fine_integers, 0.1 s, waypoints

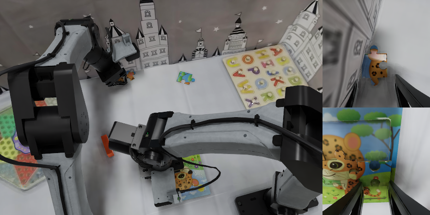R 155 32 23, 1 0 -100, 5 100 0, 38. L 463 82 28, 8 -37 -93, -96 -26 2, 55. Camera 7 67 684, 43 -11 -90, -25 -97 0
15463,3242,2309,810,31329,-6,3845,46310,8219,2804,22790,-17319,4223,5473

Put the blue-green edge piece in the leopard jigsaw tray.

15433,3192,2271,804,31333,-128,2696,46409,8214,2808,22874,-17268,4243,5494
